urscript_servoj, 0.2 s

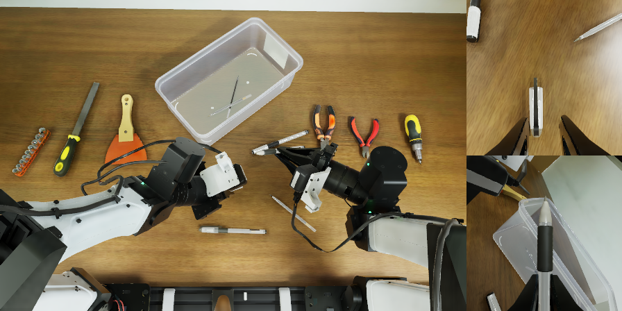R joints -1 85 10 59 -59 -63, 276 -105 142, 50 86 -15, 63 -24 74, 10. L joints -37 90 29 9 22 25, 229 4 42, 23 -63 -74, -93 -37 3, 23. Camera 39 -1 747, 36 -1 -93, 1 -100 1
servoj([-0.0141, 1.4860, 0.1776, 1.0228, -1.0297, -1.1050]) # right
rq_move(227) # right
servoj([-0.6453, 1.5794, 0.4976, 0.1515, 0.3787, 0.4283]) # left
rq_move(192) # left

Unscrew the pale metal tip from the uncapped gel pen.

rq_move(255) # right
servoj([-0.6166, 1.3622, 0.5920, -0.0041, 0.4510, 0.3130]) # left
rq_move(195) # left
